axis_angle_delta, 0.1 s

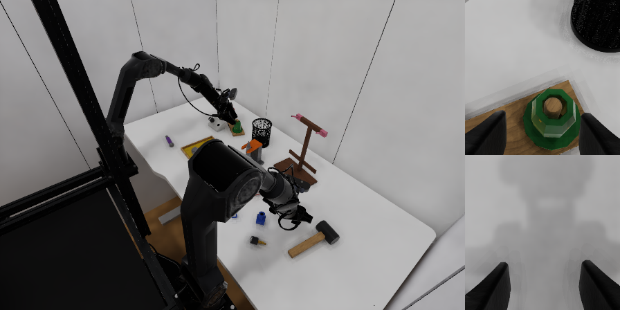R 329 -265 57, 44 14 -89, 33 -94 1, 45. L 505 237 68, 45 -48 -75, -74 -68 -1, 44. Camera -83 -512 696, 46 59 -67, 79 -61 0

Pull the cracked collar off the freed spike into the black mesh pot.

right position: 1.9 3.7 0.2; rotation: 0.08 0.13 0.99 12.3; gripper: 4.5
left position: -0.8 0.0 0.1; rotation: -0.27 0.90 -0.34 1.6; gripper: 4.4
